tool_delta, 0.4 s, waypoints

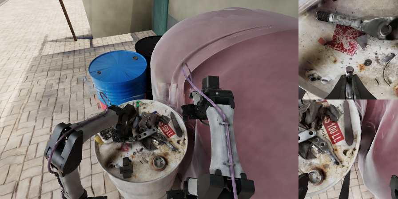R 199 536 415, -6 90 44, 100 2 9, 90. L -150 735 393, -1 100 -2, 97 1 23, 7. Camera 834, -1 72 70, 100 2 0

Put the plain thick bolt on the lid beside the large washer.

L479512545499506505496
